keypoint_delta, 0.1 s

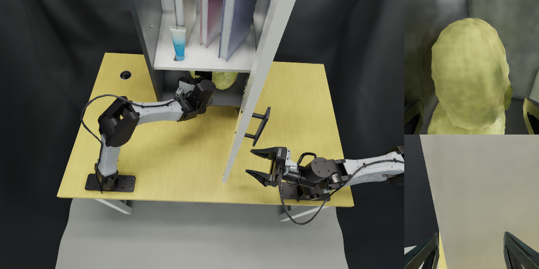R 163 705 247, -96 0 29, 29 0 96, 66. L 15 801 652, 12 26 96, 5 -97 26, 98. Camera 997, 1 90 43, 100 -1 0

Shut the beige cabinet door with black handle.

R500500500501500504499500496 L490496448504497501502505498
